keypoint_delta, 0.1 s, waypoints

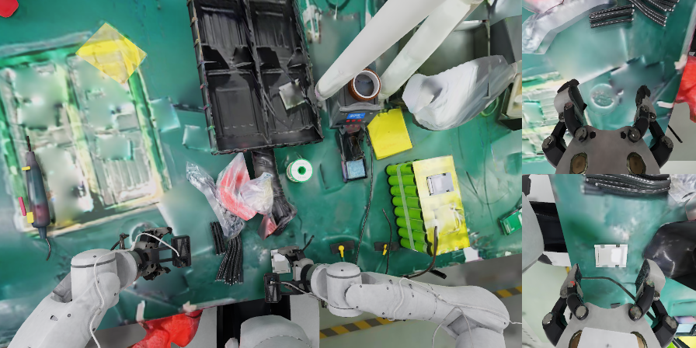R 220 905 -245, -34 94 -4, -9 1 100, 101. L -111 866 -175, 40 92 3, 9 0 -100, 94. Camera 965, 16 99 2, 99 -16 0

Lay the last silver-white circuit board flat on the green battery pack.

R501499501500501495500501504 L499500500502501498498500506
